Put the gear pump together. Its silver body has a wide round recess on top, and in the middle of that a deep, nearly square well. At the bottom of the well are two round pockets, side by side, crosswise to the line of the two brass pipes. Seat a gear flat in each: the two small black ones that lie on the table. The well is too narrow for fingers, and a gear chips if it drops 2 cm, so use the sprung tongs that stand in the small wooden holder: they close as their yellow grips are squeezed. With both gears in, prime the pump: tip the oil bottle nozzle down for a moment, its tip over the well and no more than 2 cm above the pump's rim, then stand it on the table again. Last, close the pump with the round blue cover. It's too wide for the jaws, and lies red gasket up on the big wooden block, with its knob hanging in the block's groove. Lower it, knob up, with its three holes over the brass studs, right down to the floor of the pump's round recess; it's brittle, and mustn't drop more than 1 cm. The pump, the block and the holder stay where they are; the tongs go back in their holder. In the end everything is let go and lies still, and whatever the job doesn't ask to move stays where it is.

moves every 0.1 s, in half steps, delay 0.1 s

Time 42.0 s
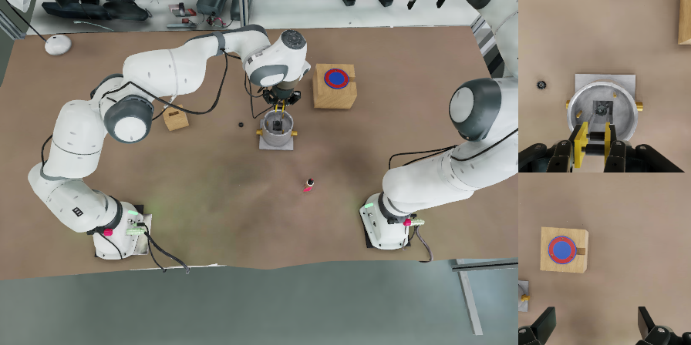C569 R624667452501600505600499507087e622622332 L517741408497600506600503499032e411659354

L504502493
L504502493
L504502493
L501500494
hold
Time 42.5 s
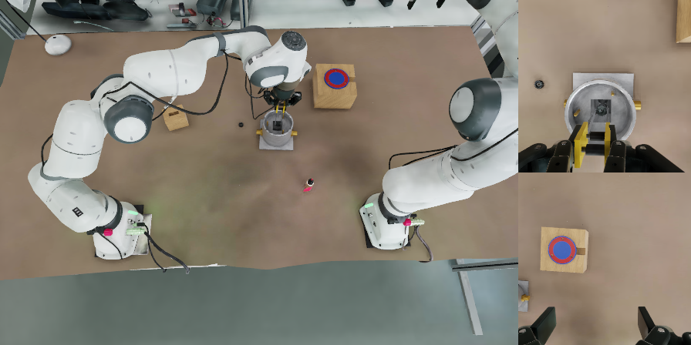C569 R624667452501600505600499507087e622622332 L518741407498600506600502498032e411659353

L496496500
L495496502
L495496502
L495496502
L496496500
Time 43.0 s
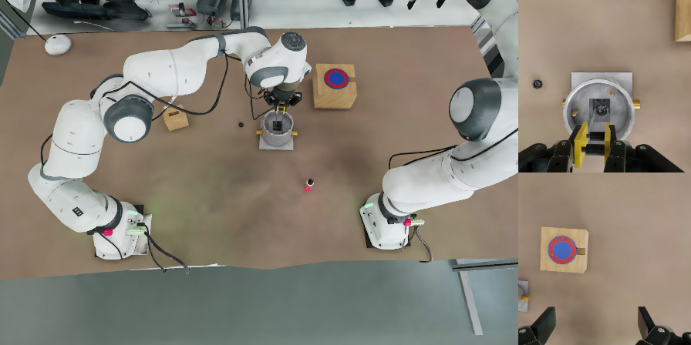C569 R624667452501600505600499507087e622622332 L518742408499600506600502498032e411659354

L496496498
L497496496
hold
hold
hold
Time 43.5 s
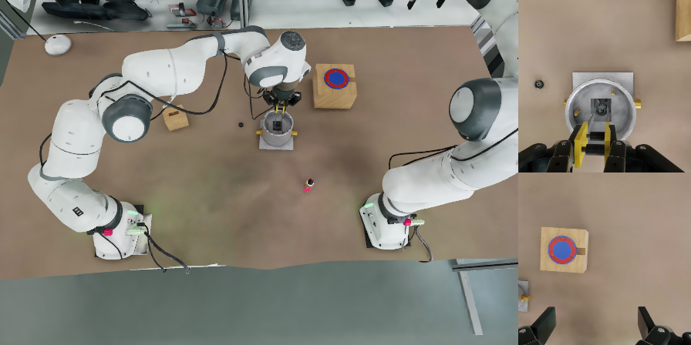C569 R624667452501600505600499507087e622622332 L517741407498600506600502497032e410658353

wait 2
L501506498
L501512498
L502518496
L500520496
L500522496
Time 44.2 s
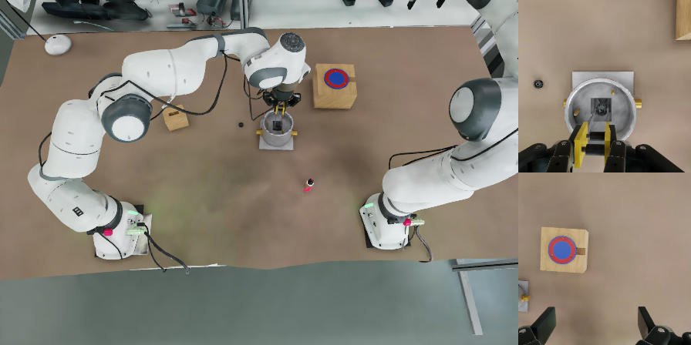C569 R624667452501600505600499507087e622622332 L517743407499600506600502497032e410658354

L500522496
L499522497
L501520498
L501520498
L501520498
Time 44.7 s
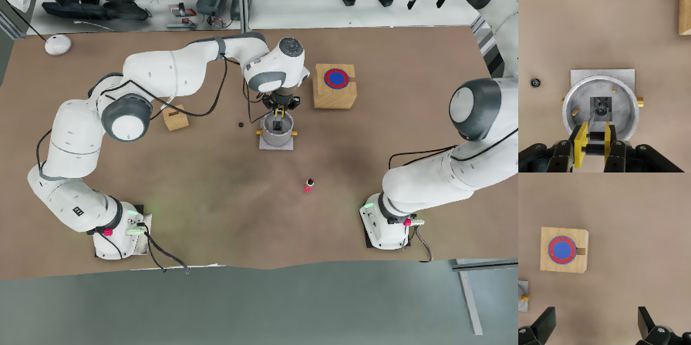C569 R624667452501600505600499507087e622622332 L517746406499600506600502496032e410658354

L501522498
L501524498
L501524498
L502524501502494501490
L502524501502494501490
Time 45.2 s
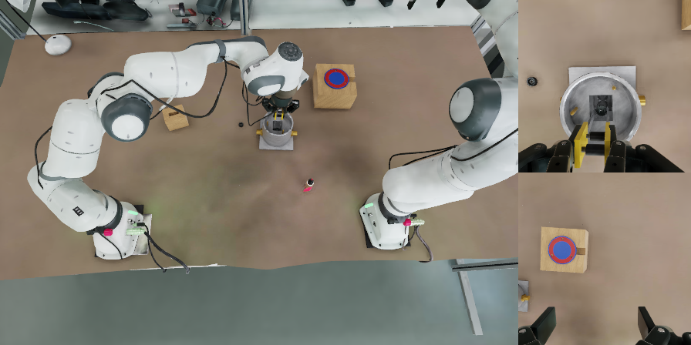C569 R624667452501600505600499507087e622622332 L516749404499600505600501495032e409658354

L504524502504494502490
L504524502504494502490
L504526502504494502490
L504528502504494502490
L504530500504494502490
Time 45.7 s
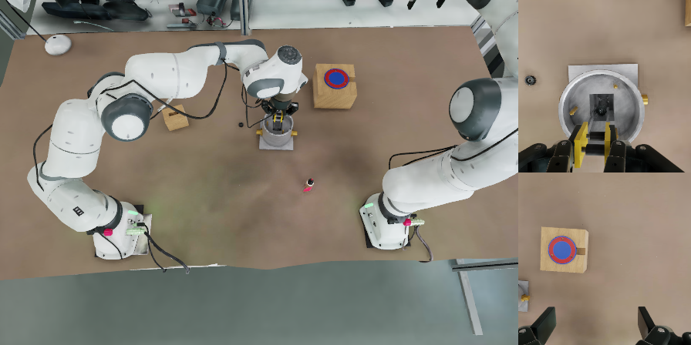C569 R624667452501600505600499507087e622622332 L516752404499600505600502495032e409658354

L504532500504494502490
L506532501504494502490
L506534501504494502490
L506534501504494502490
L508534502504494502490
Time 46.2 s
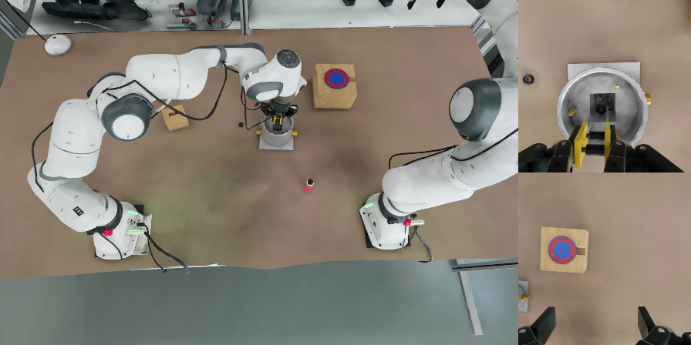C569 R624667452501600505600499507087e622622332 L515755403499600505600502495032e409658354

L510532503504494502490
L509526505504494502490
L509522505504494500490
L511518506504494500490
L509516505504494500490
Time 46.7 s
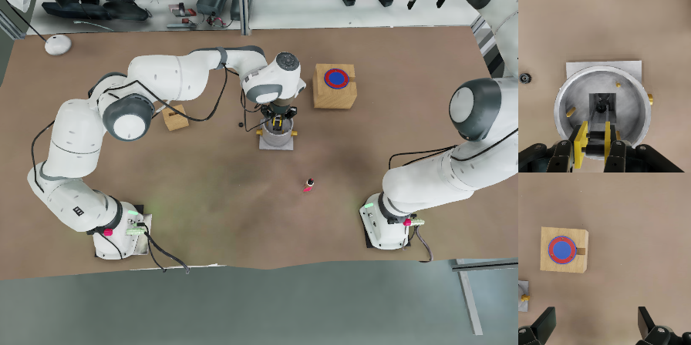C569 R624667452501600505600499507087e622622332 L516757403499600504600501495032e410659355

L508514507504494502490
L508512507504494502490
L508512507504496502490
L509508505
L509506505
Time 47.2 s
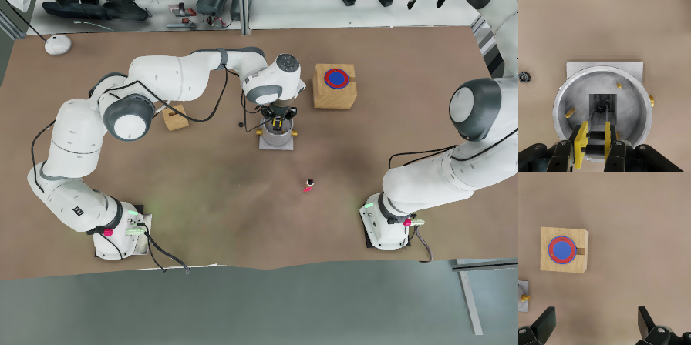C569 R624667452501600505600499507087e622622332 L515758403498600505600502497032e410659355

L509506505
L508506507
L507506504
L505506503
L504506500
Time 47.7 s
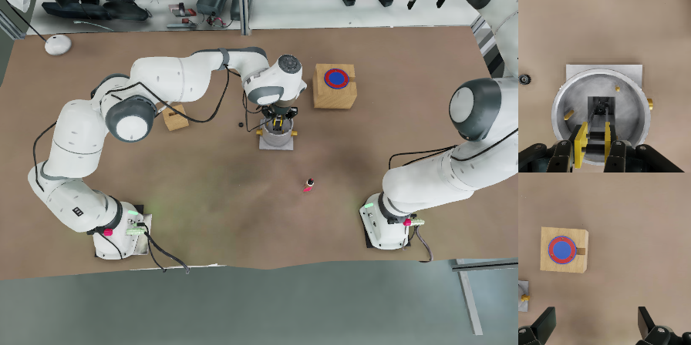C569 R624667452501600505600499507087e622622332 L516758404498600506600502498032e411660355

L504506497
L504506497
L502506496
L504506497500488500490
L505508498500474500490
L507508499498462499490
L510510499498456499490
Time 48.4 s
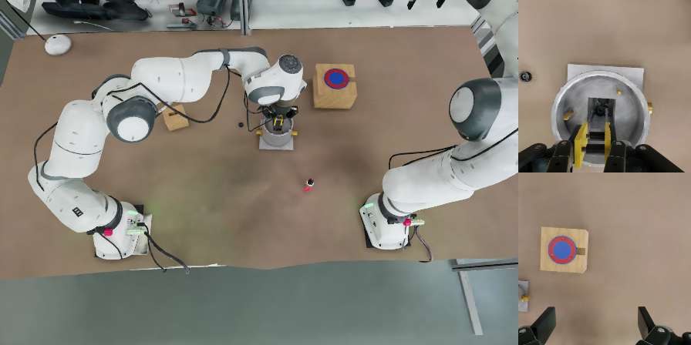C569 R624667452501600505600499507087e622622332 L517758404497600507600502508032e411661354

L508510498496480500490
L508510498496504500490
L506510497494526499490
L506510497494540499490
L506510497495550497490
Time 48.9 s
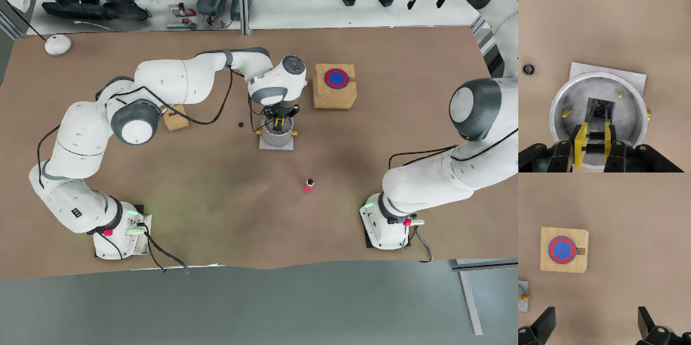C569 R624667452501600505600499507087e622622332 L517758404496600508599503510032e413662354

L506510497495554497490
L506510497495556497490
L503510495495558497490
L498500495495530497490
L497502494495502497490
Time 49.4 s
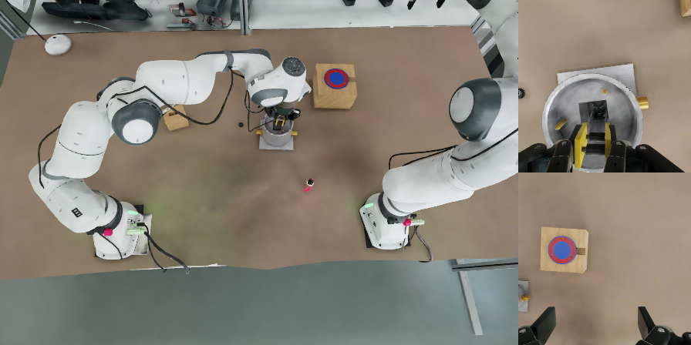C569 R624667452501600505600499507087e622622332 L519760405497600509598504481032e413663354

L497502494496480495490
L497502494496464495490
L496502495496456495490
L496502495495452497490
L497502494495468497490
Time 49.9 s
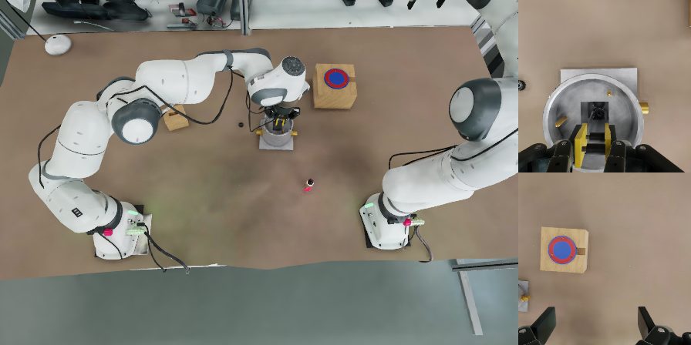C569 R624667452501600505600499507087e622622332 L518760405497600509600503502032e413663354

L496502491494484499490
L497502489492506498490
L497502489492522498490
L497502489492522498490
L495502488492516498490
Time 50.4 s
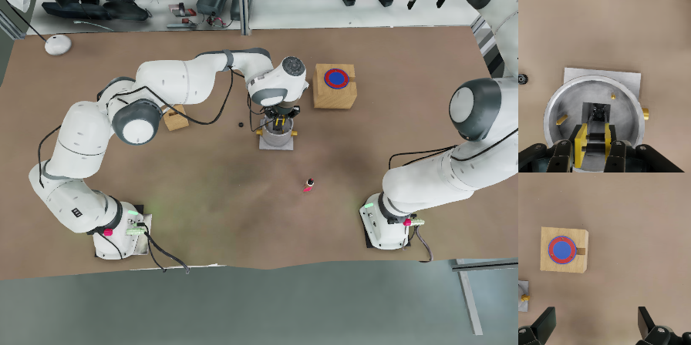C569 R624667452501600505600499507087e622622332 L518760405497600509600503502032e413663354

L495502488492510498490
L495502488492508498490
L495502488492508498490
L495502488492508498490
L493502487492506498490
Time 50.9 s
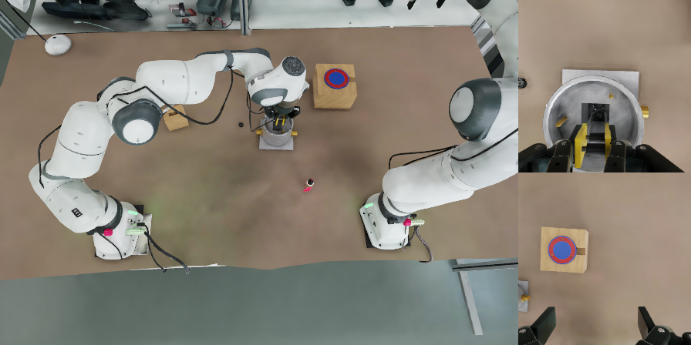C569 R624667452501600505600499507087e622622332 L518760406497600509600503499032e413663354

L493502487492502498490
L493502487494500499490
L494502485
L494502485
L494502485
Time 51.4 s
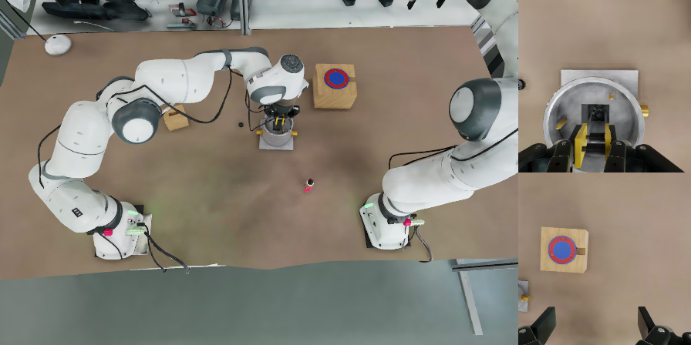C569 R624667452501600505600499507087e622622332 L518760406498600507600502498032e413663355

L494502485
L494502485497500501514
L495502484497500501508
L494502485497500501508
L496500486
L498496492
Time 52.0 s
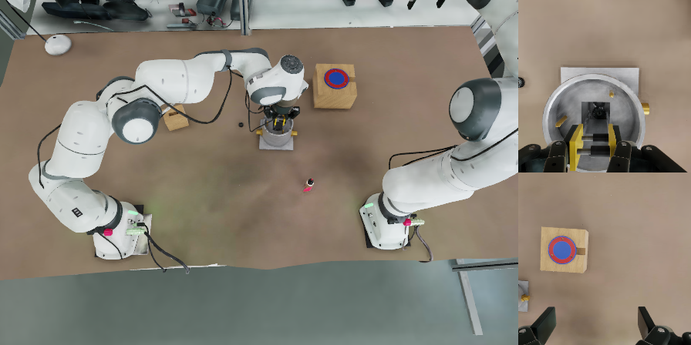C569 R624667452501600505600499507087e622622332 L518761404498600506600502498040e413663355

L496492498
L496492500
L495492502
L495492502
L495492502
L497492501
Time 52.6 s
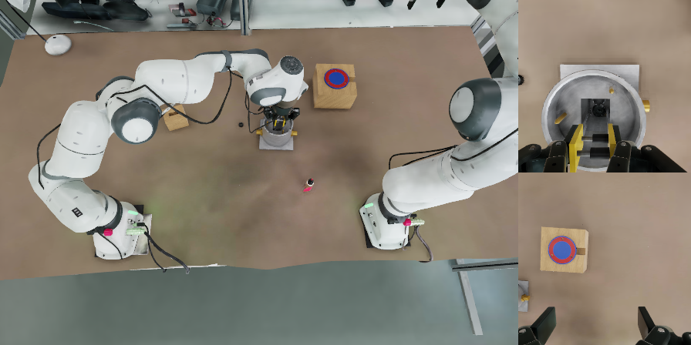C569 R624667452501600505600499507087e622622332 L518761404498600506600502498040e412663355

L500488504
L502482505
L502478508
L502478508
L503472515
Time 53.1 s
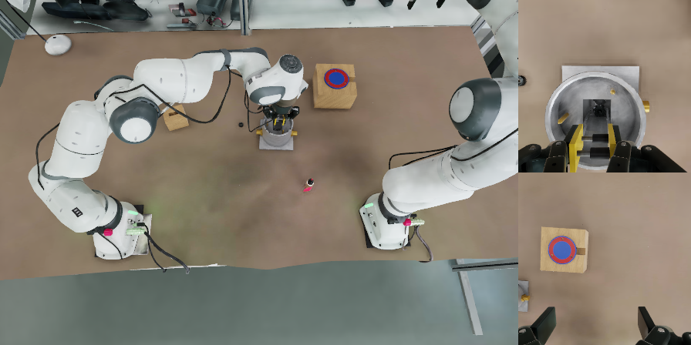C569 R624667452501600505600499507087e622622332 L518759405499600506600502498040e412662355

L502468522
L503460527
L505454528
L506438522
L506424515
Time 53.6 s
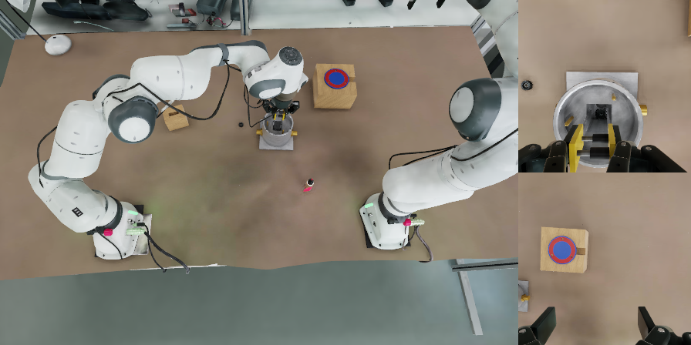C569 R624667452501600505600499507087e622622332 L517752408498600507600502499040e411661354

L507410508
L506400506
L501388507500506500500
L495380509500512500500
L469402515500524500500
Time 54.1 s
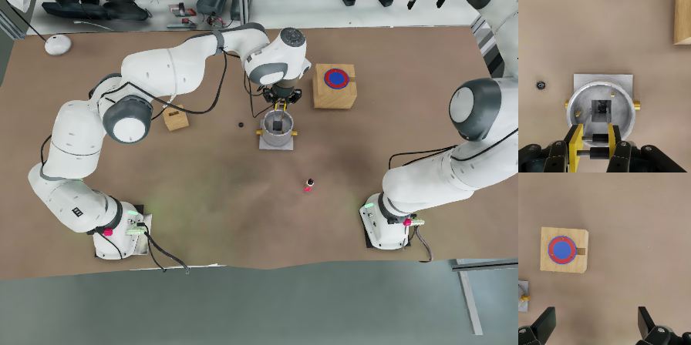C569 R624667452501600505600499507087e622622332 L517734409499600506600501496040e409657353

L445424520501534498500
L442456518501530498500
L425490520502530501500
L417514518503532499500
L419524515503532499500
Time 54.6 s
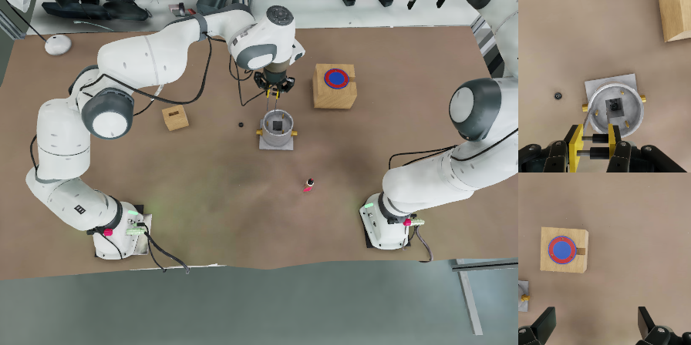C569 R624667452501600505600499507087e622622332 L507725413501600507597500477040e401648351

L416534515504534497500
L413538516504536497500
L420536513504536497500
L423540512504536497500
L427544512505536496500
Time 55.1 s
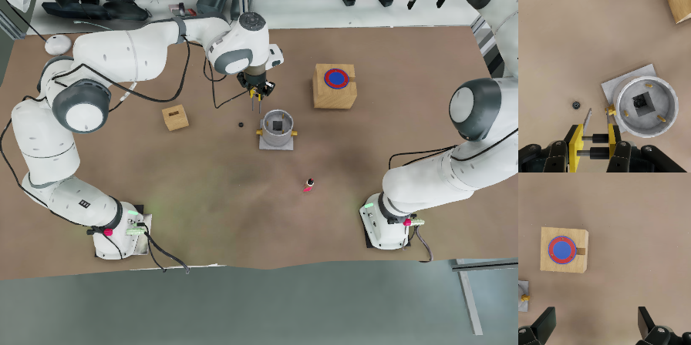C569 R624667452501600505600499507087e622622332 L492734416504600507590499456040e389640350

L436542513505534496500
L443550512505536496500
L451552510505536496500
L461548508503534495500
L477532505502526496500
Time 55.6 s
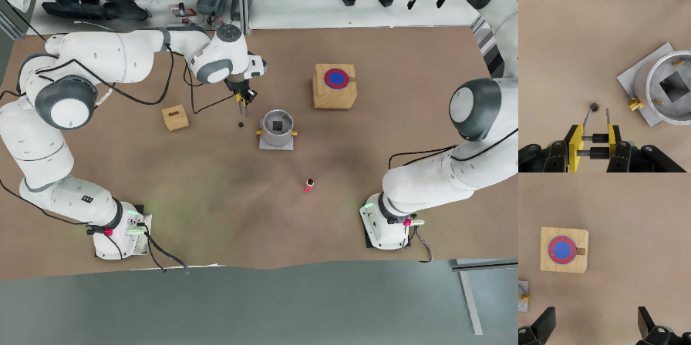C569 R624667452501600505600499507087e622622332 L480746418508599507578498438040e383637350

L490524506502520496500
L501518507505518496500
L508516507505516496500
L509516509505514496500
L508512511504512497500
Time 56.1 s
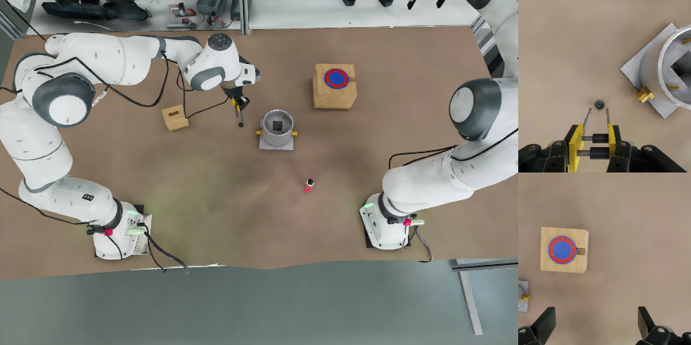C569 R624667452501600505600499507087e622622332 L476753417509599506572498430040e381637351

L510510515504510497500
L514510517504508497500
L515512518504506497500
L517516519504506497500
L519514520504506497500
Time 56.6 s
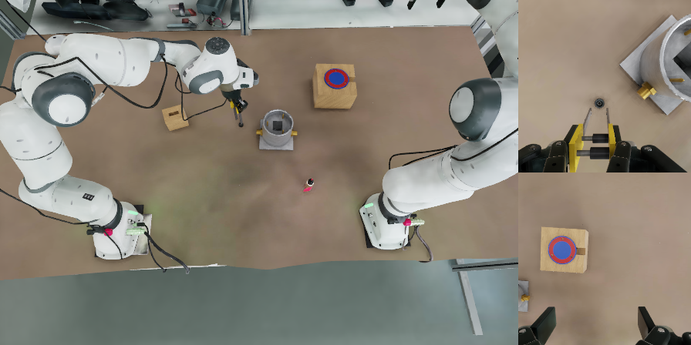C569 R624667452501600505600499507087e622622332 L475755416510599506570497429040e380637351

L518510521504506497500
L519506524505506498500
L518504526505506498500
L519502524505506498500
L519502524505506498500
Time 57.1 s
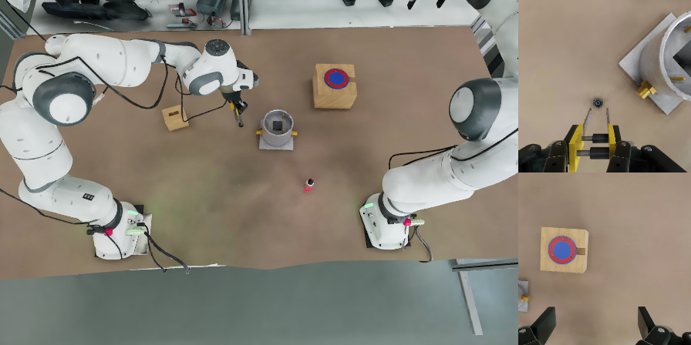C569 R624667452501600505600499507087e622622332 L475756416511599506570497428040e381637352

L515502522
L514502519
L513500514
L510500508
L505498503
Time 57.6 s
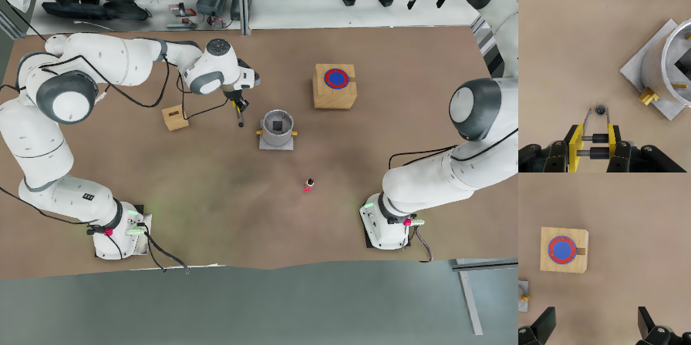C569 R624667452501600505600499507087e622622332 L477757420512599507568497427040e381639353

L501498498
L498498495
L496498495
L495498497
L494496499
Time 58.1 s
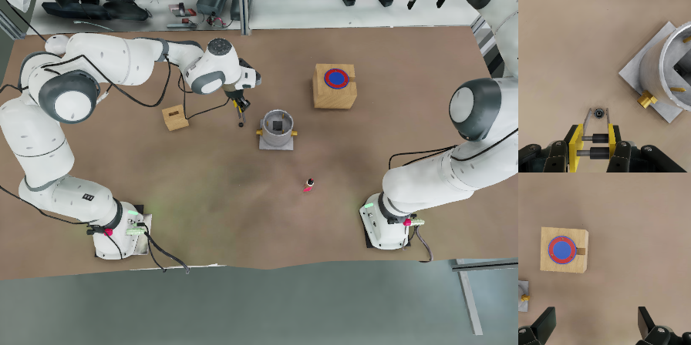C569 R624667452501600505600499507087e622622332 L478757419512599507568497426040e381639354

L494496499
L495496497
L496496498
L496496498
L496496498
L496496498
L496496498
L496496498
L496498498
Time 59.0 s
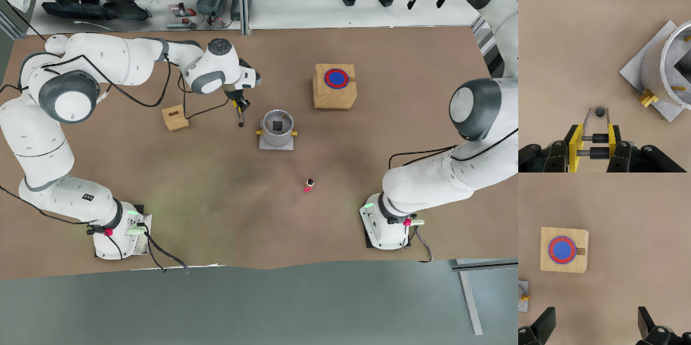C569 R624667452501600505600499507087e622622332 L477757420511599507568498427040e381639354

L497498496
L499500497
L499502497
L499502497
L499502497
L499510497496498503500
L500514496495498504500
L502520496494498506500
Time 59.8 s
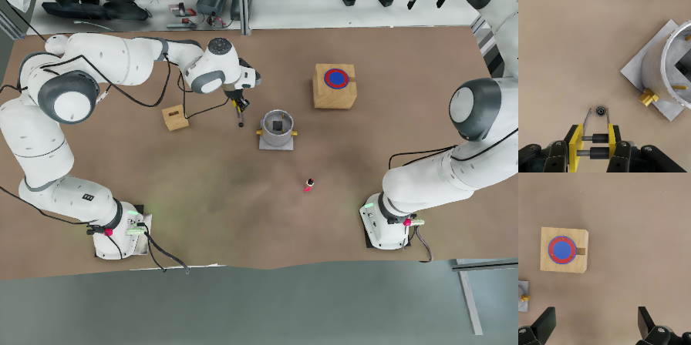C569 R624667452501600505600499507087e622622332 L476757419510599507568498427040e382639353

L507522499493498505500
L511526504492498507500
L517524507493498505500
L522522510493498501500
L523520513
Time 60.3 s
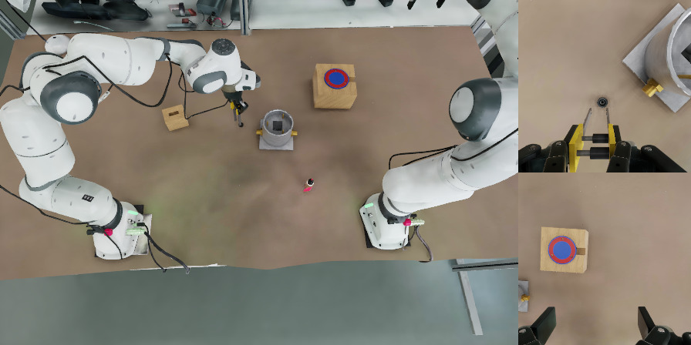C569 R624667452501600505600499507087e622622332 L475758417505600504568500426040e383640354

L521518512
L519514511
L519512511
L518512510
L512510507
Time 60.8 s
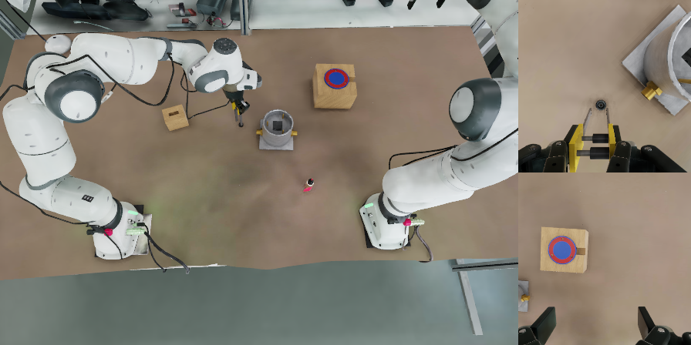C569 R624667452501600505600499507087e622622332 L476760419506600503568498427040e383641356

L507506504
hold
hold
L496494498
L496494498
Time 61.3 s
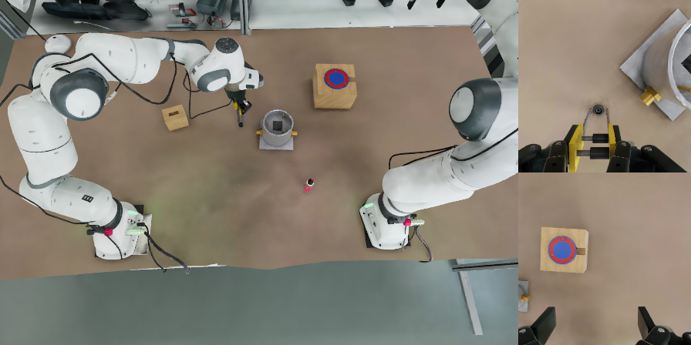C569 R624667452501600505600499507087e622622332 L478761419506600501568497427040e384643358

L496496498
L495496497
L495496497
L495496497
L495496497
L495496497
L495496497
L495496497
L496498495
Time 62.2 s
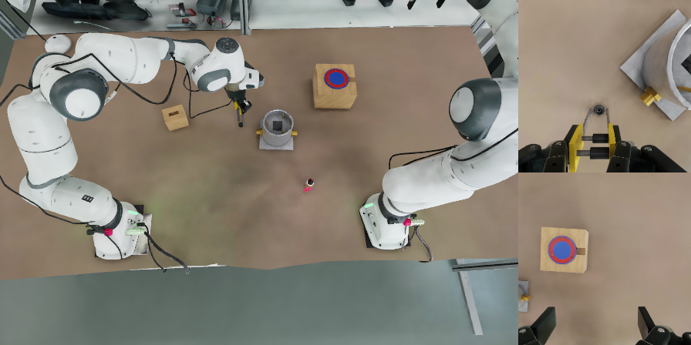C569 R624667452501600505600499507087e622622332 L478761419506600502568497427040e384643357

L497500496
L497502496
hold
hold
hold
